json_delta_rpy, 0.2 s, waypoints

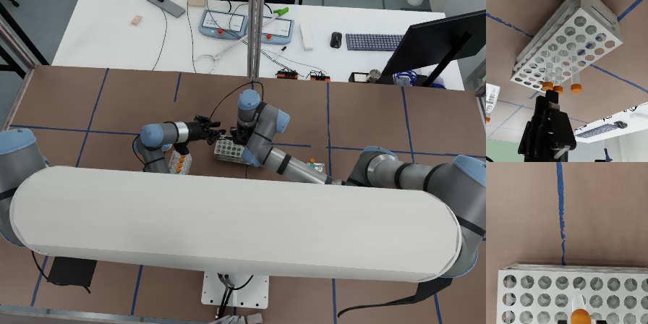R 515 6 152, -2 4 -100, 7 100 4, 29. L 505 109 272, 47 -69 -55, 83 56 0, 36. Camera -151 -27 1394, 42 3 -91, 7 -100 0

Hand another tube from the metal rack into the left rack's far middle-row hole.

{"right": {"position": {"x": -2.3, "y": 1.0, "z": -10.9}, "rotation": {"roll": -0.6, "pitch": 0.1, "yaw": -0.7}}, "left": {"position": {"x": -0.1, "y": 0.3, "z": -0.9}, "rotation": {"roll": 0.4, "pitch": 0.2, "yaw": 0.1}, "grip": 0.40}}
